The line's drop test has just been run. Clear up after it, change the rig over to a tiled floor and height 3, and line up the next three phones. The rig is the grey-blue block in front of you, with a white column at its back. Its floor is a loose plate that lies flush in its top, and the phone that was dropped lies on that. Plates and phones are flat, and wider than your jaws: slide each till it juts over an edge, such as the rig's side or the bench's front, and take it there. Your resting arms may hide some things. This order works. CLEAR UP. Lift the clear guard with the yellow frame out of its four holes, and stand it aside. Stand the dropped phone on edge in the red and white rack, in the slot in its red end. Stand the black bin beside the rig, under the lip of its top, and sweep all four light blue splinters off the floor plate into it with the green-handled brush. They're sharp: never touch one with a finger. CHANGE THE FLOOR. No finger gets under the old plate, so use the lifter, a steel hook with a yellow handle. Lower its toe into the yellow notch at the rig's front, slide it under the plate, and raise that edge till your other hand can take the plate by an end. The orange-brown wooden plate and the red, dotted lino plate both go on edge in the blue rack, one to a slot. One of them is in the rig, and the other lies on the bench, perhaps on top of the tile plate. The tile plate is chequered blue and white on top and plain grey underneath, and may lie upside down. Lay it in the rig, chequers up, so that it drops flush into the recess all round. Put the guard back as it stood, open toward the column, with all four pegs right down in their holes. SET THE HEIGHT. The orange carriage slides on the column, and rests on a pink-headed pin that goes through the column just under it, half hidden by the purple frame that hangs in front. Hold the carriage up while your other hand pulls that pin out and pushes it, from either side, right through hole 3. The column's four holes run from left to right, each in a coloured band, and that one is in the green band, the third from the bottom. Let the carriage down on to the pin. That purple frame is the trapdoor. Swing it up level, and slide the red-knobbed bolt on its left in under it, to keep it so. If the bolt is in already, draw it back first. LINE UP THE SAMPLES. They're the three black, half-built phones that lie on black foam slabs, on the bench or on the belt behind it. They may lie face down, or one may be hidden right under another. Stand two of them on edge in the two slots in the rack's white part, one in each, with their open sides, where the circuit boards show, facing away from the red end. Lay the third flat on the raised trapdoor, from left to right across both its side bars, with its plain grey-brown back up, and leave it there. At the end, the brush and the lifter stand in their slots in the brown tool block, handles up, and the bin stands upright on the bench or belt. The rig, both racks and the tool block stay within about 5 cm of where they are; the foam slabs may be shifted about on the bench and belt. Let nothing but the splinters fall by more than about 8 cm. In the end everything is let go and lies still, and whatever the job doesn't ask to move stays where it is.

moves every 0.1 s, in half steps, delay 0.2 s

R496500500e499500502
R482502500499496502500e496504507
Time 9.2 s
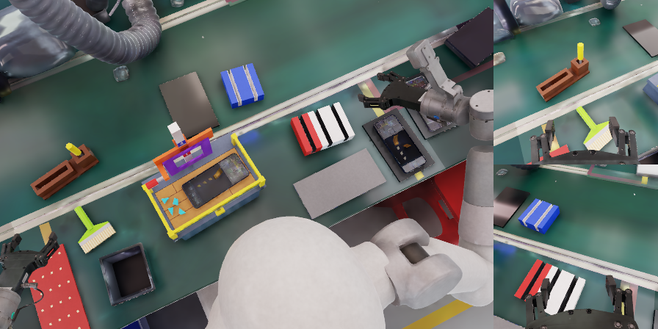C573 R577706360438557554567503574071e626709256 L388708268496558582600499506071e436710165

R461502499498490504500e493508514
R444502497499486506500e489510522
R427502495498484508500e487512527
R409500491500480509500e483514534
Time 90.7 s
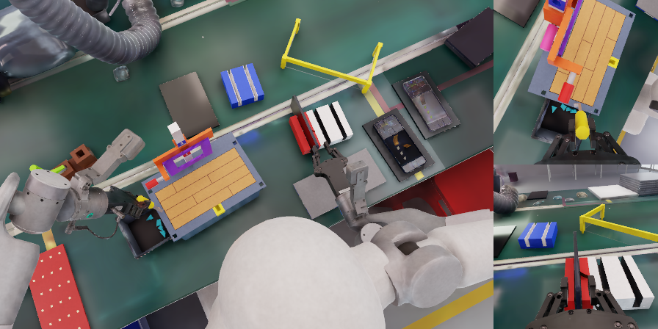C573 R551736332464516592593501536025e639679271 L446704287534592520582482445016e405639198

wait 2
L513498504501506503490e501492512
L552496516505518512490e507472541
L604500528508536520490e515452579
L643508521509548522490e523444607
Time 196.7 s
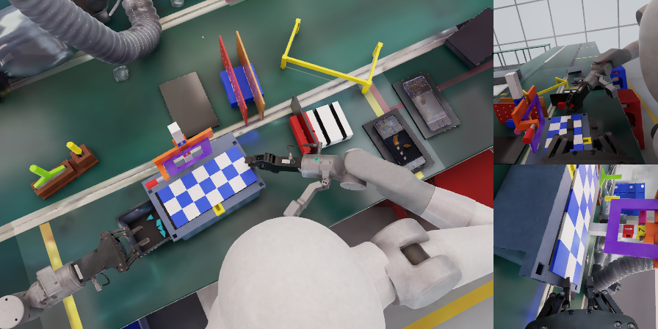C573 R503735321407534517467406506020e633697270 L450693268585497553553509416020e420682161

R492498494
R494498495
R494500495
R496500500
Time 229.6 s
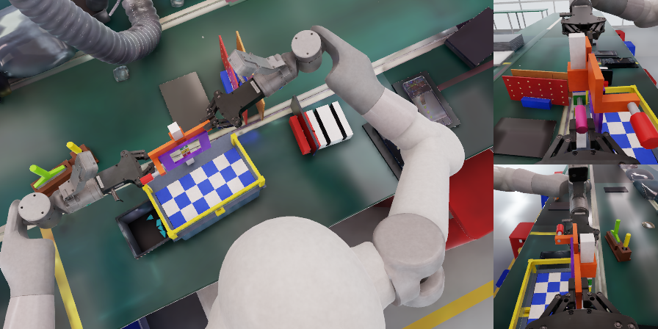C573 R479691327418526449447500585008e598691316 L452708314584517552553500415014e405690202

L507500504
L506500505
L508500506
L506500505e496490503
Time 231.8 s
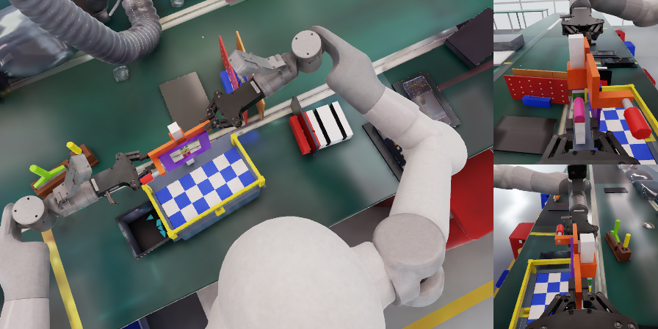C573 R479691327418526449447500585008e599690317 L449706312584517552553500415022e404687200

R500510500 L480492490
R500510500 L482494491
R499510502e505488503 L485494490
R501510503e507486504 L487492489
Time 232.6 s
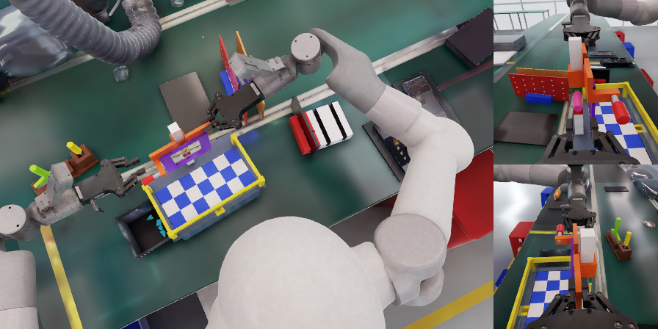C573 R479693327418526449447500585008e600687317 L442704308583517553553500415022e404684196

R500506500 L495494493
R499506502e503488504 L496494494
R499508502e505486504 L496496494
R500504500 L496494494
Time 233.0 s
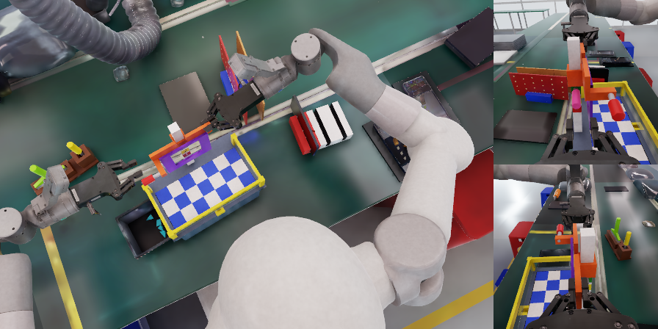C573 R479694327418526449447500585008e600687317 L441703306583517553553499415022e403682195

R500502500 L495494493
R500502500 L495496493
L494496495
R500502500 L495496496
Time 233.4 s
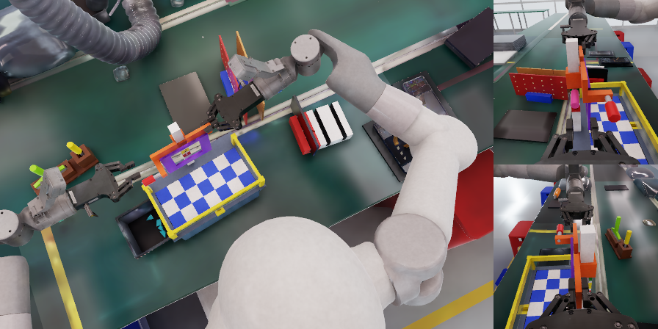C573 R479694327418526449447500585008e600685317 L440702305583517553553500415022e403681194

R500502500 L496496494
R499502502e503488504 L495496493e497484496
R500502500e503486504 L496496494e496484498
L496498498
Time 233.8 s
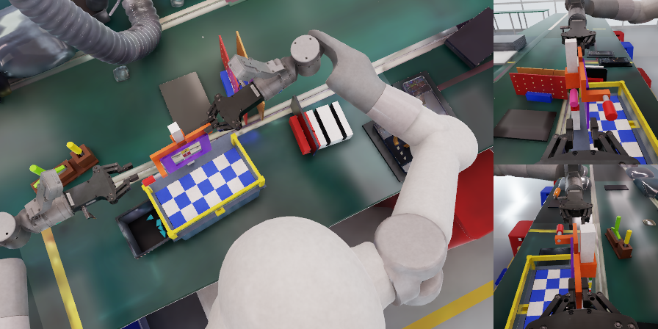C573 R479695327418526449447500585008e601685317 L439702303583517553553500415022e403680193

hold
hold
hold
hold
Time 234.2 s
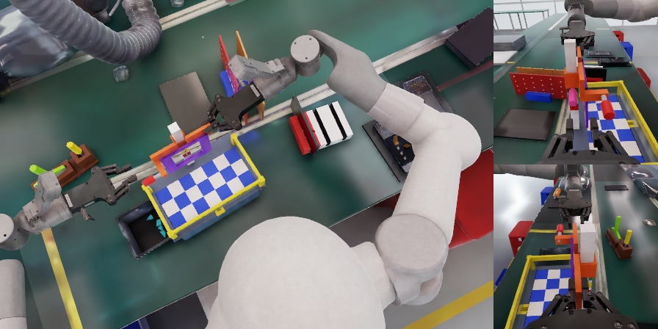C573 R479695327418526449447500585008e601684318 L439701303583517553553500415022e403678192

R499502502500500500515 L505498489498502504478
R499502502500500500515 L511498478496502507478
R500502500500500500513 L513498473496500507487
L515498474496500507500
L515500474495500506500
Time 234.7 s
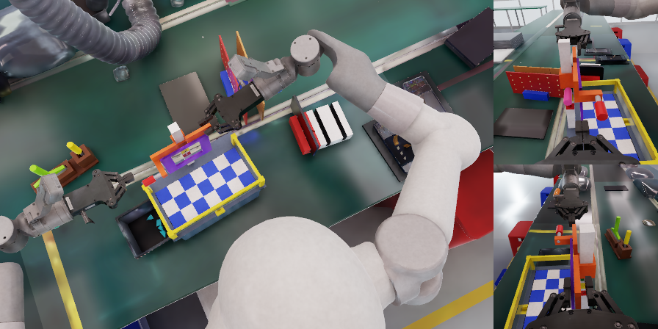C573 R479695328418526449447500585020e601684318 L440701300583520552553500415000e403677190

L513500473495500506500
L510500480496500505500
R512500508e508484502 L508502493
R520500514e513482500 L507502504
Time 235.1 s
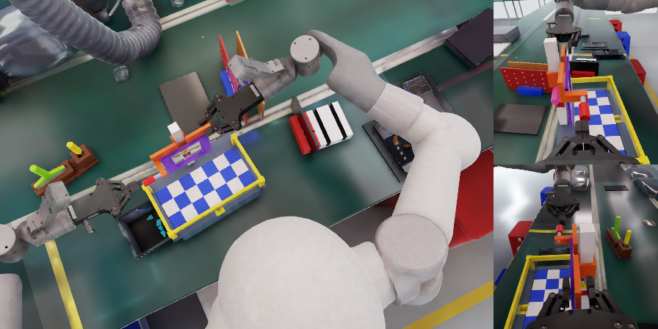C573 R479695328418526449447500585021e601683318 L443700295582525551553500415000e404673185

R525500521 L506502505
R524498519 L509500504
R523498518 L509500504
R512510512 L505500503
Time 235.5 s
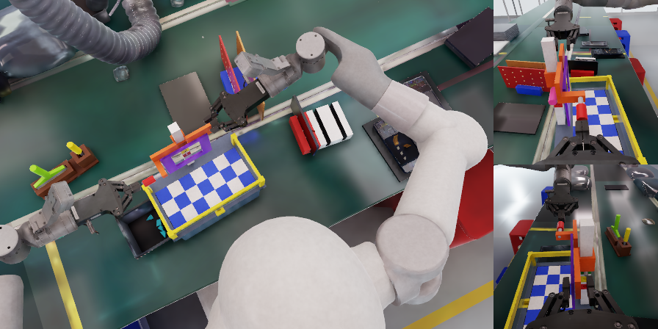C573 R482695330418526449447500585021e603681318 L444700295582525551553499415000e404672185

R504520511499502502500
R503530508496500503500
R501534507
R501532507e496498503
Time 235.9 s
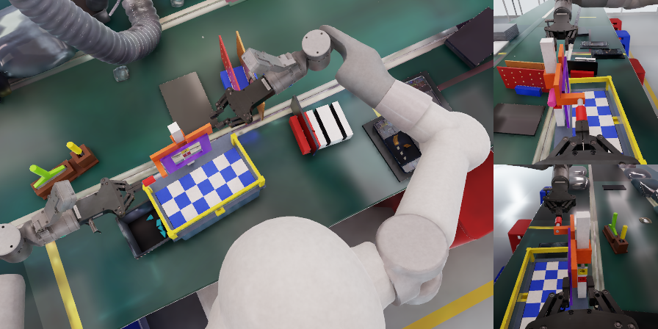C573 R485697332418525449447499585021e604681317 L445700296582525551553499415000e404672185

R496530505496500503500e494498504
R492526507
R488528505496500503500
R489530504496500503500
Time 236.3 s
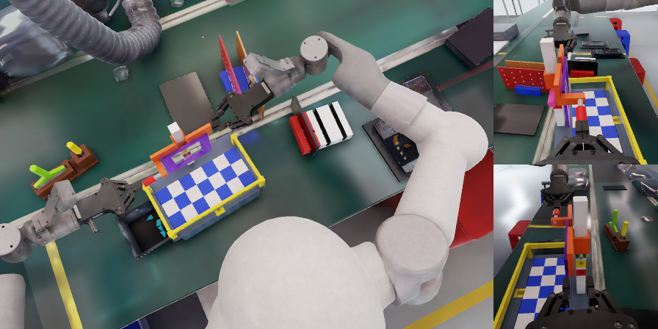C573 R484703334417523448447500585021e602682318 L445700296582526551553499415000e404672185

R489532504496500503500
R489530504496500503500
R489532504496500503500
R491530505
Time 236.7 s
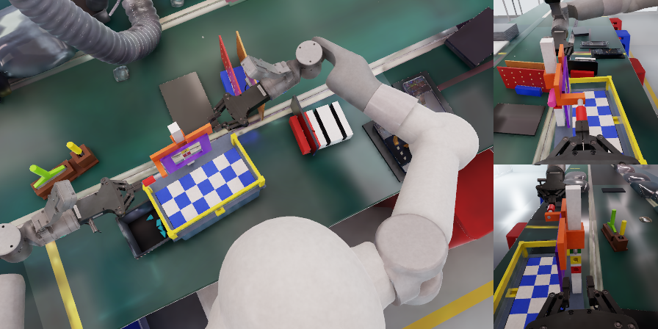C573 R482708335417519448447500585021e599685318 L445700296582526551553499415000e404672185

R488526497
R483522489
R478522485e488498505
R478522485e488496505
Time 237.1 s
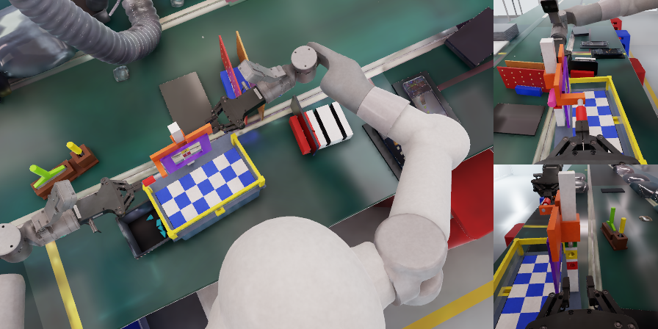C573 R480713335416518448447500585021e596687319 L445700296582526551553499415000e404672185

R480518486
R488510492
R494506484
R496506476
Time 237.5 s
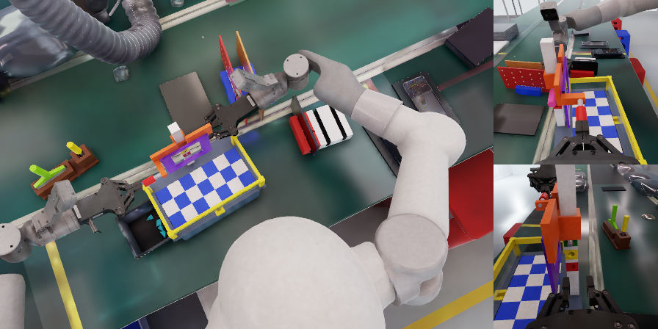C573 R476716333416518448447500585021e594688319 L445700296582526551553499415000e404672185

R498506472
R508506475
R515508474
R518508473
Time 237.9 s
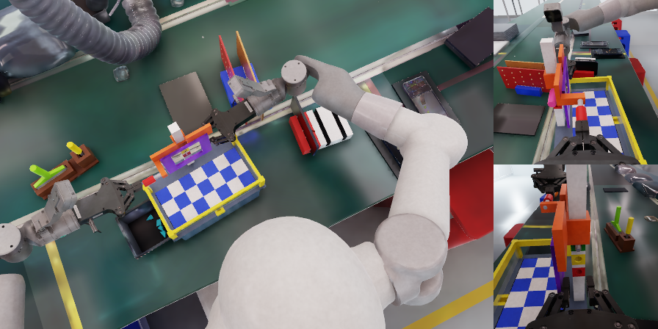C573 R475716328416518448447500585021e596688319 L445700296582526551553499415000e404672185

R518508473
R517506475
R517502475
R515498474
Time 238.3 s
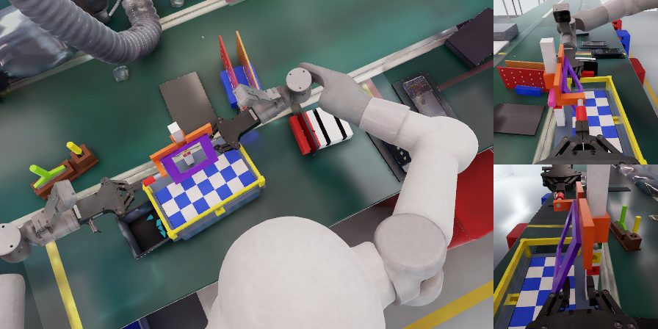C573 R478717324416518448447500585021e600687317 L445700296582526551553499415000e404672185

R517496475
R517494475
R511498483
R510494485
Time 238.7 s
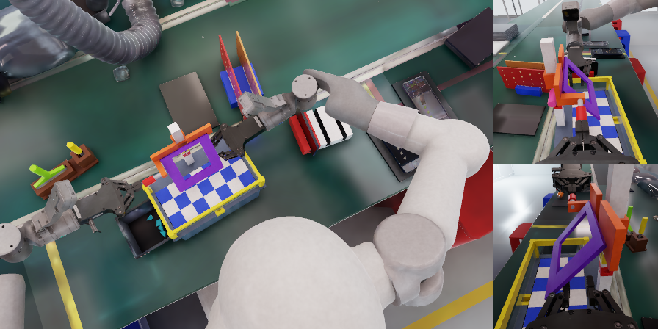C573 R481716319417518448447500585021e605686315 L445700296582526551553499415000e404672185

R511488483
R514484480
R512484479
R508490488
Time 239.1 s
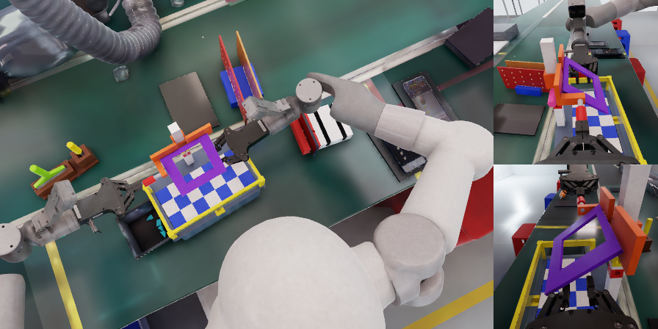C573 R483714315417518448447500585021e608685314 L445700296582526551553499415000e404672185

R506488492
R506486492
R507484490
R504484491 Le499490502
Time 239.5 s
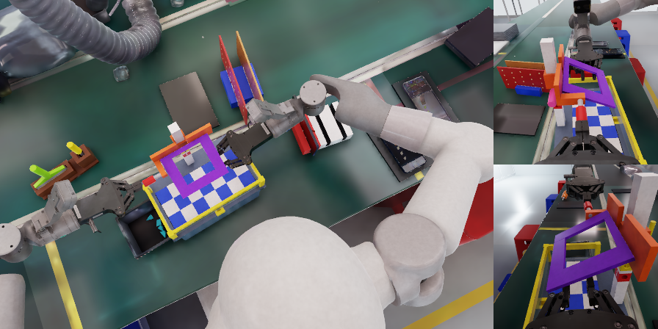C573 R485712313417518448447500585021e611683312 L445700296582526551553499415000e404672185

R504484493 Le499490502
R504486495
R504486497
R502486496
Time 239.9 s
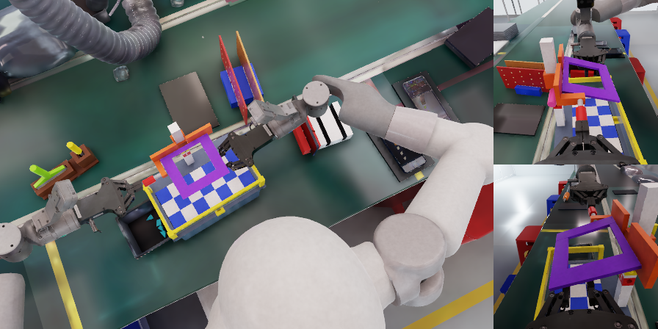C573 R486709311417518448447501585021e612682312 L445700296582526551553500415000e404671185

R501486498
R501488498
R501490498
R501490498
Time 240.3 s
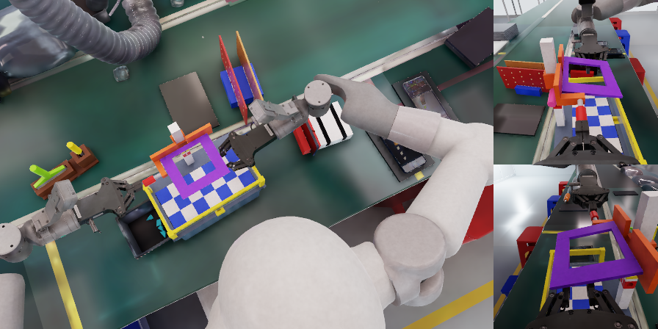C573 R486707310417518448447501585021e613681311 L445700296582526551553499415000e404671185

R503490499
R503488499
R501490498
R501490498
